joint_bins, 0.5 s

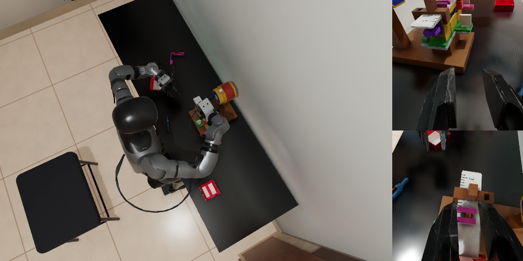R joints -70 -34 39 6 25 34 65, 297 43 170, -8 78 -62, 98 17 9, 21. L joints -6 80 -34 15 -61 -40 -62, 221 183 104, 30 -91 -29, -95 -29 -8, 27. Camera 87 -322 1257, 12 25 -96, 90 -44 0

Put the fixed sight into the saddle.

125 122 136 128 112 83 148 70 116 140 120 108 166 140 129 82
